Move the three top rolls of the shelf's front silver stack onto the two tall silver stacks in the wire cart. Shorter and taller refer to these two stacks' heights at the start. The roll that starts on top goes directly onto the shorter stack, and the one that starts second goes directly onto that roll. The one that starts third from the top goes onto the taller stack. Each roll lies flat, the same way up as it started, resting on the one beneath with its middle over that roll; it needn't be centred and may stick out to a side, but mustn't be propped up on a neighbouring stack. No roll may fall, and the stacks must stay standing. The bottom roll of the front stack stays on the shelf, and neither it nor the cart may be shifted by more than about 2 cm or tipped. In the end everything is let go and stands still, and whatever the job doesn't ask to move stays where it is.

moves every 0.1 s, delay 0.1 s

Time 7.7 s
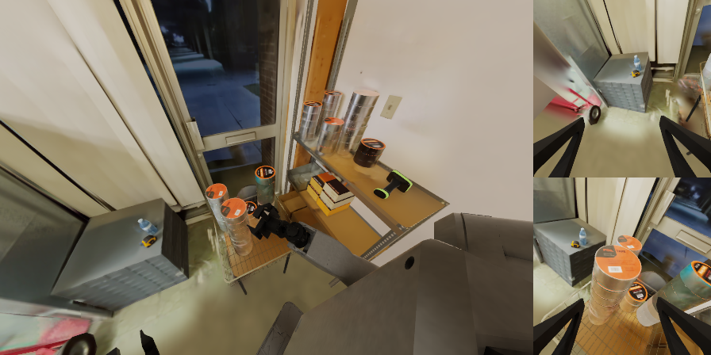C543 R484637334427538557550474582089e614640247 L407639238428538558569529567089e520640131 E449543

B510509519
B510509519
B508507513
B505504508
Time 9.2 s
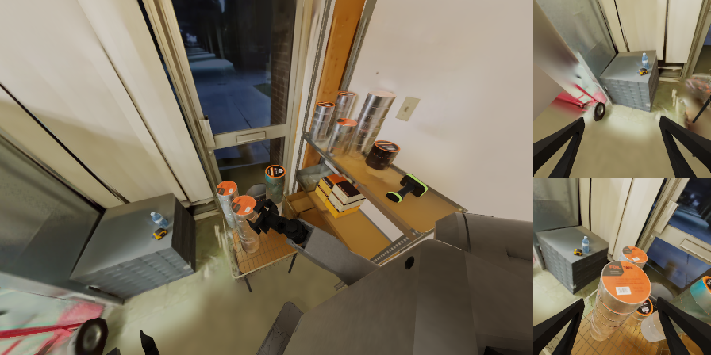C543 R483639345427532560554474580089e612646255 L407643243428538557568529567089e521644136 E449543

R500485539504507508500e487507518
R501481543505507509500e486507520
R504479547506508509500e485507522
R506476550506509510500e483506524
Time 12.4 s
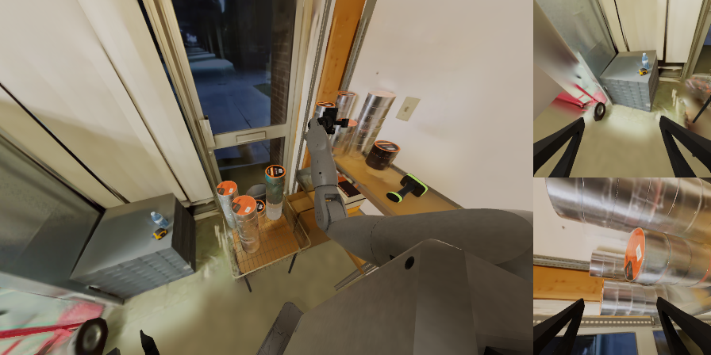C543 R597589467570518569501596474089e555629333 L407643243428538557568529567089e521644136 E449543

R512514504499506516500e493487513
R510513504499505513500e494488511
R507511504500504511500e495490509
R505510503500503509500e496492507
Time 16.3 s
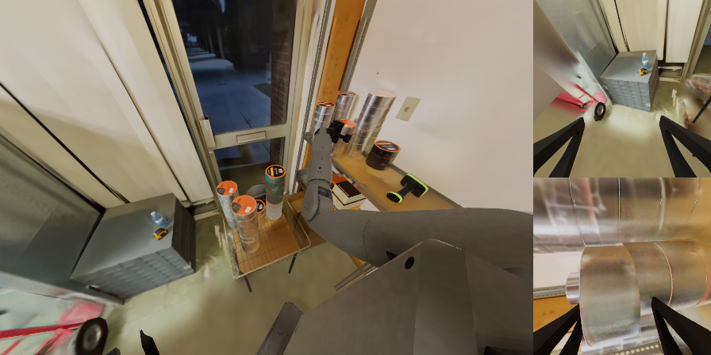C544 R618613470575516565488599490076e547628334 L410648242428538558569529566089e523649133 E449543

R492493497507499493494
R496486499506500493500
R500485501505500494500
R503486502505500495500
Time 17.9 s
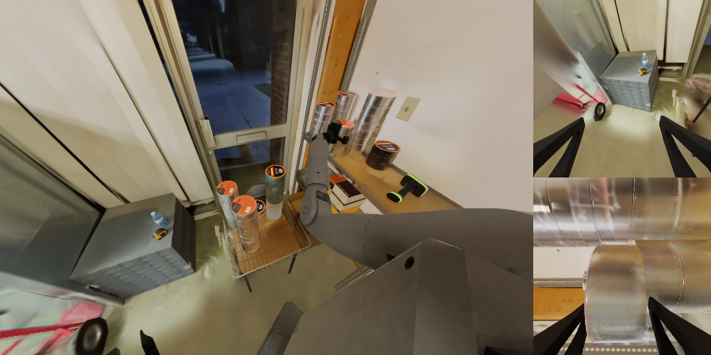C544 R616611469575500566500600500068e545630331 L410648242428538558569529566089e523649133 E449543

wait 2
R494498496
R488497493
R491497494500500500494
R494503498499499501494
R499502499
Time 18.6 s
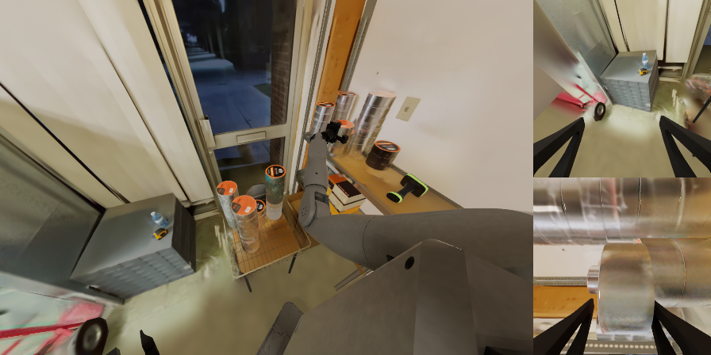C544 R613609468575499566500600501064e543630330 L410648242428538558569529566089e523649133 E449543

hold
hold
hold
R501501500500500500460
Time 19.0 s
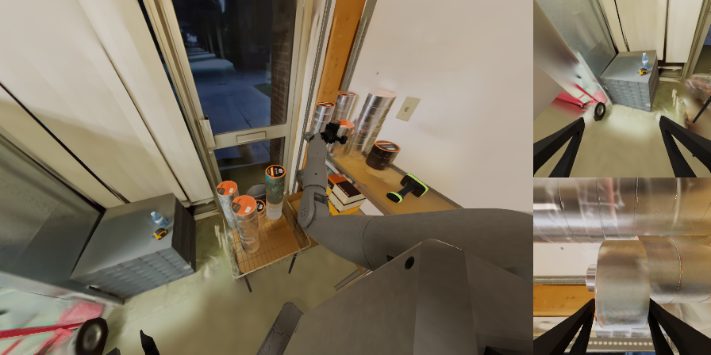C544 R612610468575500566500600500062e543631329 L410648242428538558569529566089e523649133 E449543

R501501500500500500460
R501501500500500500460
R500500500500500500460
R500500500500500500460
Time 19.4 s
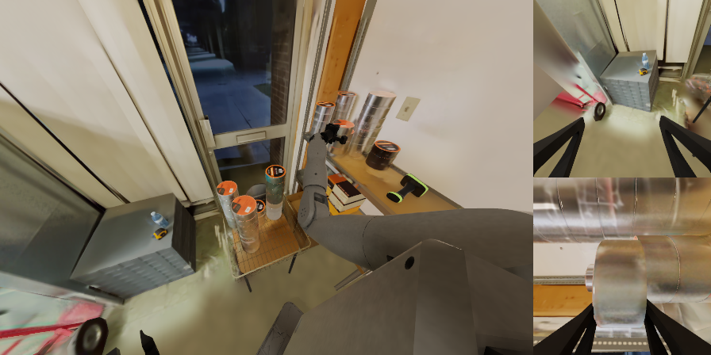C544 R612610468575500566500600500052e543631329 L410648242428538558569529566089e523649133 E449543

R494494499500499500490
R488487497500498500490
R476480492501494499490
R468474487502491498490
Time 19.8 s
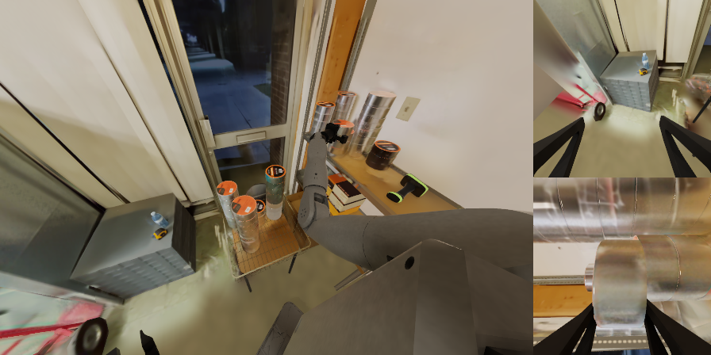C544 R611609467573503568498600498052e542632327 L410648242428538558569529566089e523649133 E449543

R456474480502487497490
R452477475502484498490
R446480469503480498490
R444486465502479499490
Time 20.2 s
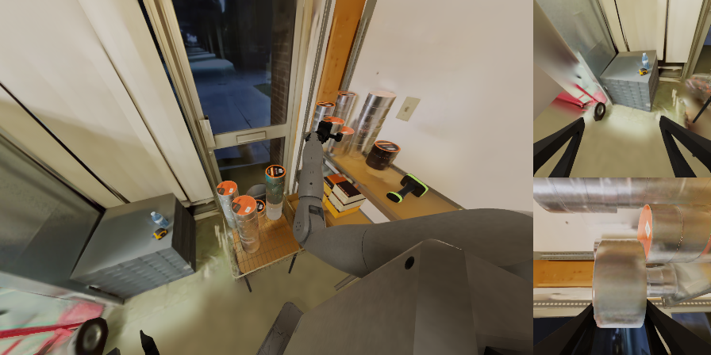C544 R592602460557503582498600498052e537638316 L410648242428538558569529566089e523649133 E449543

R444490463502478499490
R443493465502477499490
R444496466503477499490
R446497466503477499490
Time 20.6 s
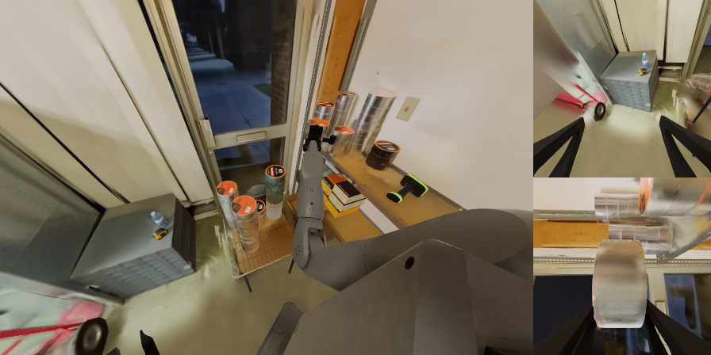C544 R569601447528502596500600498052e536647299 L410648242428538558569529566089e523649133 E449543

R447501467502477500490e523520464
R447503468502477500490e530520467
R448505469502477499490
R451507469502477499490
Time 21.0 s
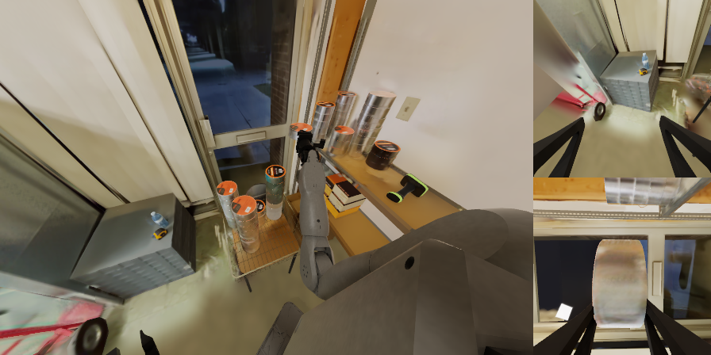C544 R546604435495502600500600498052e542653286 L410648242428538558569529566089e523649133 E449543

R449510472502477500490e530512478
R445509472503477501490e536511483
R446512473503476500490
R451515475502477500490
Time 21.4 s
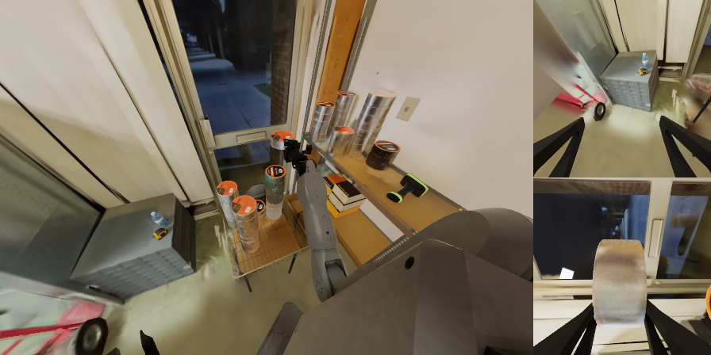C544 R524611423462503593501600497052e553658277 L410648242428538558569529566089e523649133 E449543

R449517478502478501490
R444517478503477501490e528503502
R442521478502477502490e529502507
R447525481502477501490
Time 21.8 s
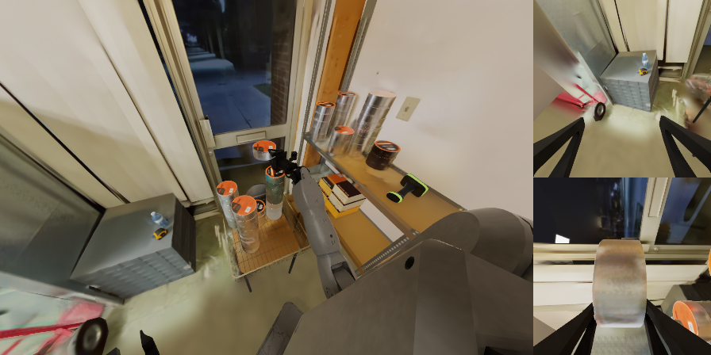C544 R505619415439502579501600498052e560659274 L410648242428538558569529566089e523649133 E449543

R452530485501479501490
R448527486502479502490
R445527486502480502490
R446527489501482503490
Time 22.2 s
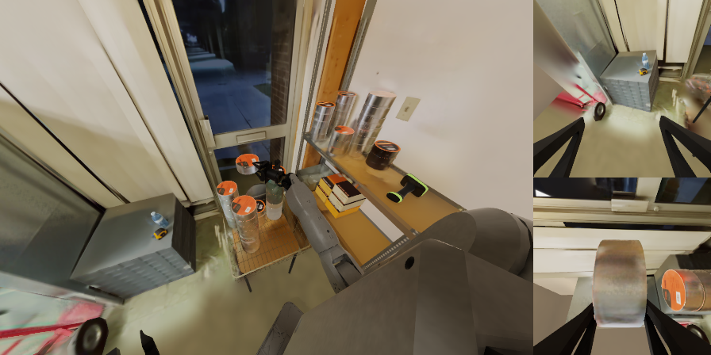C544 R481636405415504553503600499052e567659279 L410648242428538558569529566089e523649133 E449543

R455525495501486503490
R461523498501489502490e504493530
R470517502501492502490e508493529
R480512507502495502490
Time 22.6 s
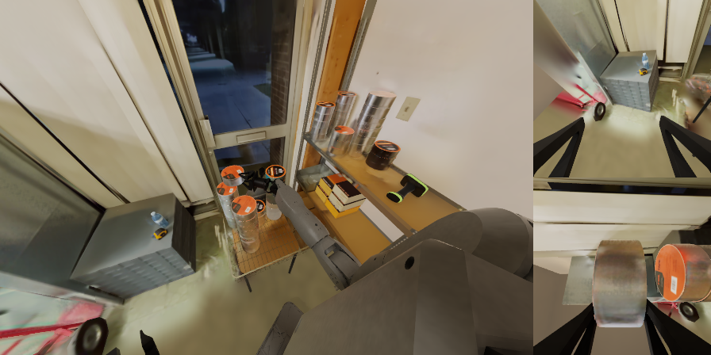C544 R462651400406504534504600498052e566657286 L410648242428538558569529566089e523649133 E449543

R489503510502499503490
R489499507501500504490
R492493503501500504490e503497511
R495490503501500503490e505497509
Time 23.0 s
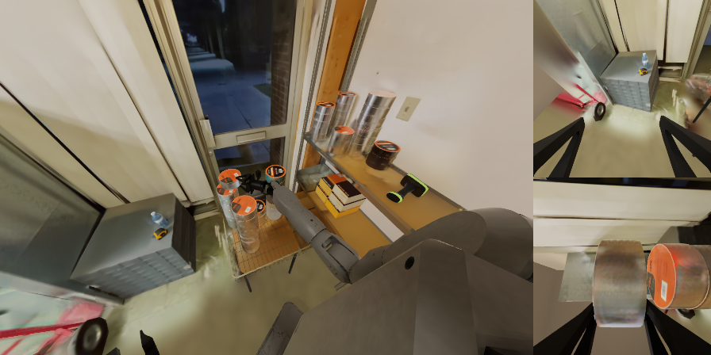C544 R458657402405504532504600499052e567656292 L410648242428538558569529566089e523649133 E449543

R500487504502500503490
R503487506501501504490
R500488504501500504490
R499489502501500503490
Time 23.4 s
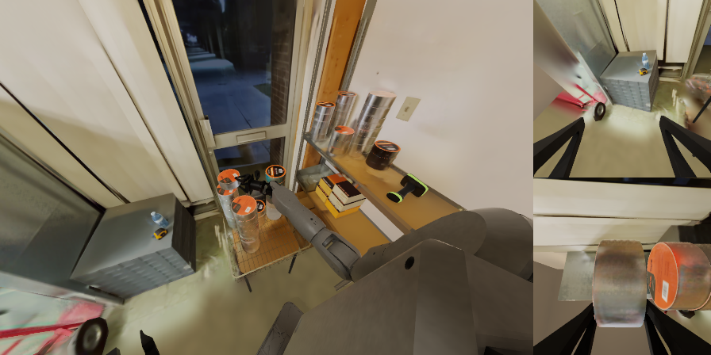C544 R458657402405504531504600499052e568655293 L410648242428538558569529566089e523649133 E449543

R499491502
R499493501
R499494501
R499496501
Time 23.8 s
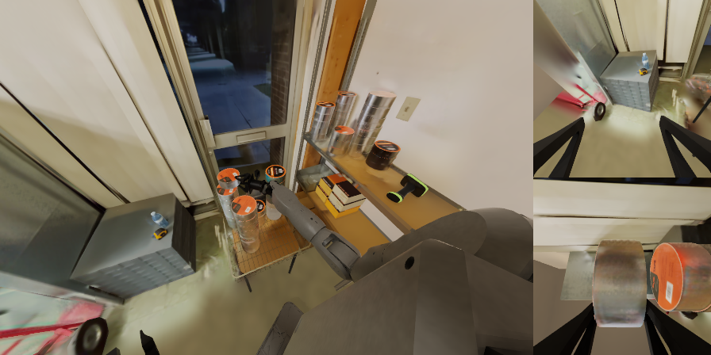C544 R457655402405502531502600500052e568655294 L410648242428538558569529566089e523649133 E449543

hold
hold
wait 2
R500505498
R500510496
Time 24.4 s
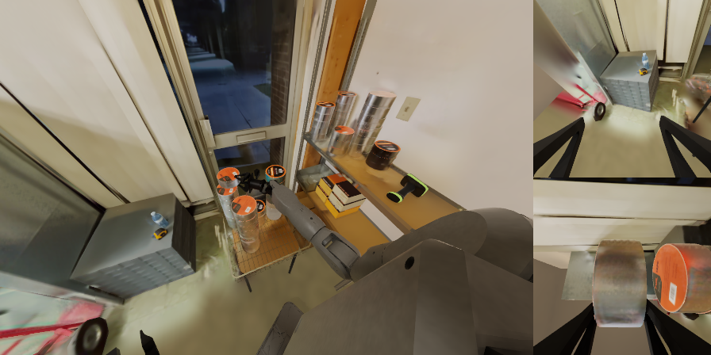C544 R457654402405501531501600500052e568655294 L410648242428538558569529566089e523649133 E449543

R500517495
R501525495e510500500
R501529495e511500501
R502528495
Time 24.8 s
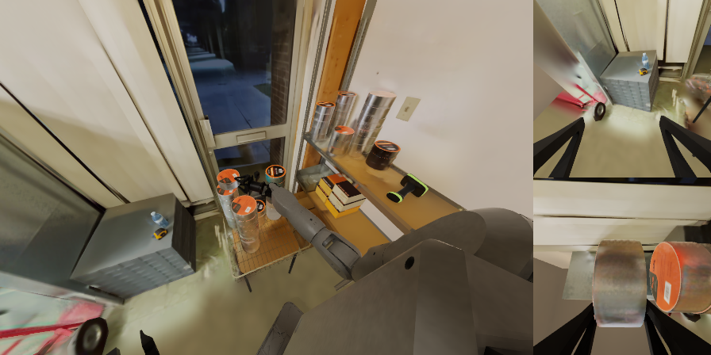C544 R456659401405500531500600501052e569655294 L410648242428538558569529566089e523649133 E449543

R503522499
R502517501
R501515500
R501514500
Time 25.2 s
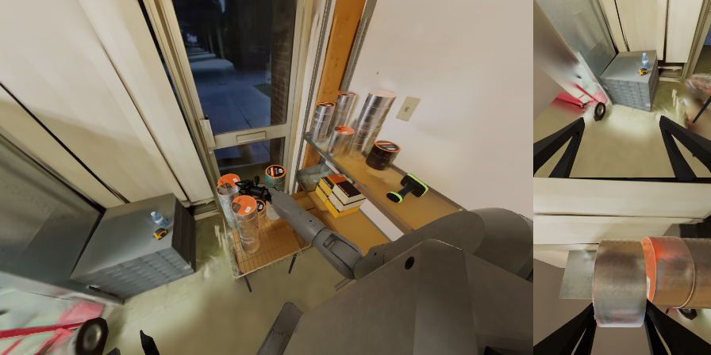C544 R457666399405500531501600500052e571655294 L410648242428538558569529566089e523649133 E449543

R501511501
R500509501e505498505
R500506501e506498506
R502504503
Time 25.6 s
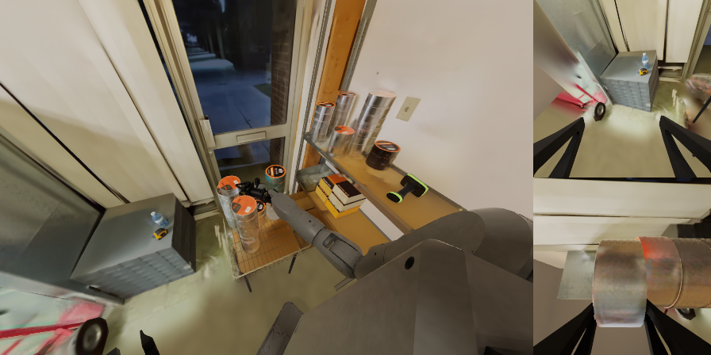C544 R457669399405501532501600500052e571655294 L410648242428538558569529566089e523649133 E449543

R502503502500500500535
R502504501500500500535
R501503501499500499531
R501509500499500497511
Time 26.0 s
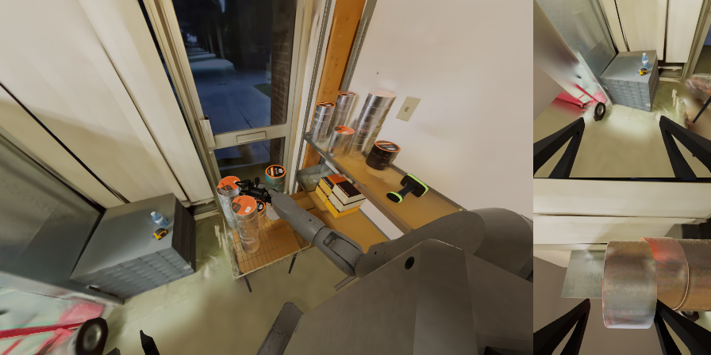C544 R457667400405497531498600501080e572655296 L410648242428538558569529566089e523649133 E449543

R502512499499500496500
R502514498499500496500
R501510498
R501506499
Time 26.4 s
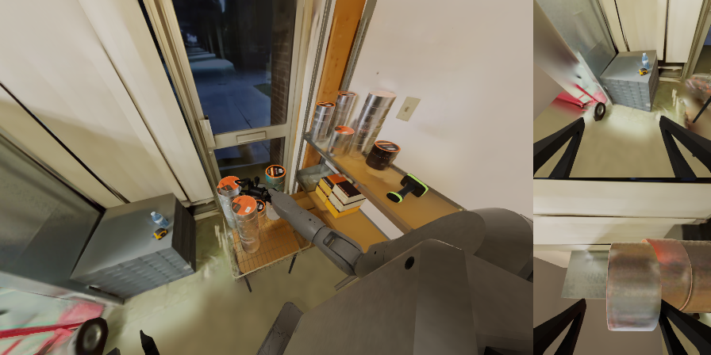C544 R457667400405498531498600501085e572655296 L410648242428538558569529566089e523649133 E449543

R500505499
R500504499
R501503500
R501502500
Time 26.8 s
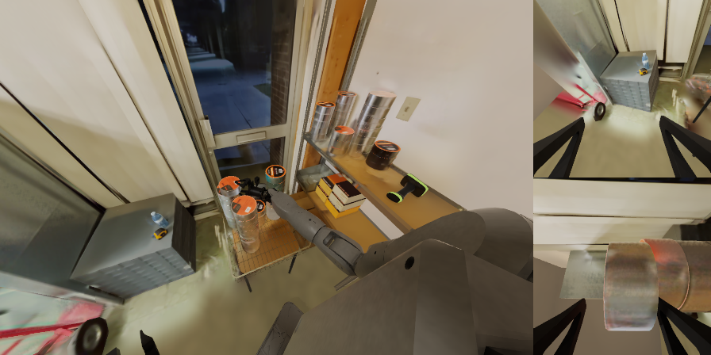C544 R457667400405499531499600501085e572655296 L410648242428538558569529566089e523649133 E449543

hold
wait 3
R503502499
R506504498
R514505495
